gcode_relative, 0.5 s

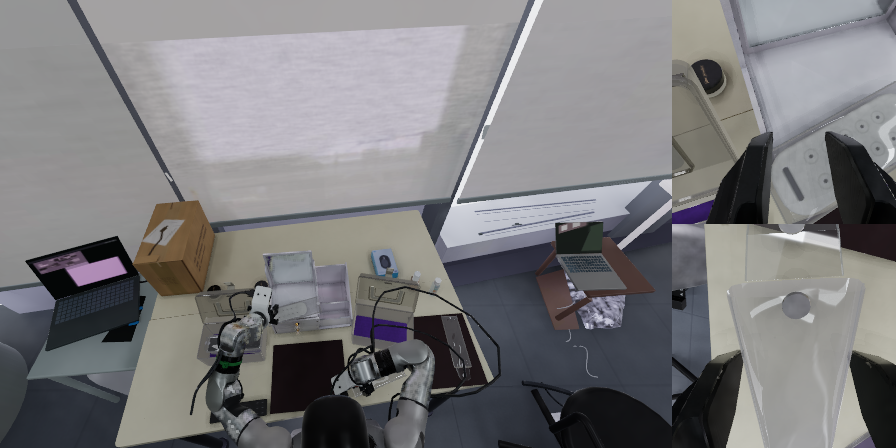R 186 -91 37, 1 -9 -100, 97 23 -1, 55. L 393 182 181, 71 -21 -67, -28 -96 1, 28. Camera -46 6 1071, 65 -4 -76, -7 -100 0

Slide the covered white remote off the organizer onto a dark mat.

T1 G91 G1 X0.0 Y-1.3 Z-12.3 A-0.3 B0.2 C-0.5 S71.3
T2 G91 G1 X-15.3 Y-14.8 Z0.5 A-0.3 B-2.0 C-18.2 S63.1
